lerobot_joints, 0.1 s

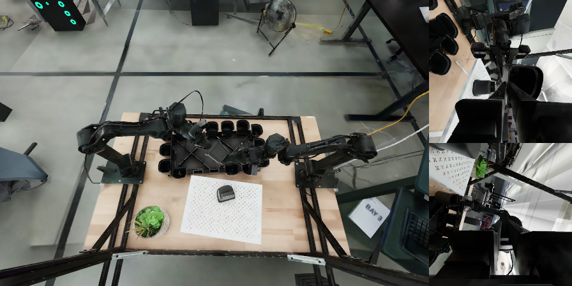R joints -4 81 41 43 -18 -107, -18 -24 295, -25 97 5, -29 -13 95, 11. L joints 26 87 54 25 60 -74, 26 37 301, -58 -81 -6, -15 4 99, 4. Camera -257 21 941, 43 1 -90, 2 -100 0
{"right_j1.pos": -4.0, "right_j2.pos": 81.3, "right_j3.pos": 41.5, "right_j4.pos": 43.3, "right_j5.pos": -18.2, "right_j6.pos": -107.1, "right_grip.pos": 14, "left_j1.pos": 25.6, "left_j2.pos": 86.7, "left_j3.pos": 53.6, "left_j4.pos": 24.9, "left_j5.pos": 59.5, "left_j6.pos": -74.5, "left_grip.pos": 5}

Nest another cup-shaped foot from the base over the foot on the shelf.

{"right_j1.pos": -4.0, "right_j2.pos": 81.4, "right_j3.pos": 41.7, "right_j4.pos": 43.1, "right_j5.pos": -18.2, "right_j6.pos": -107.5, "right_grip.pos": 0, "left_j1.pos": 25.6, "left_j2.pos": 86.6, "left_j3.pos": 53.6, "left_j4.pos": 25.1, "left_j5.pos": 59.5, "left_j6.pos": -74.8, "left_grip.pos": 0}
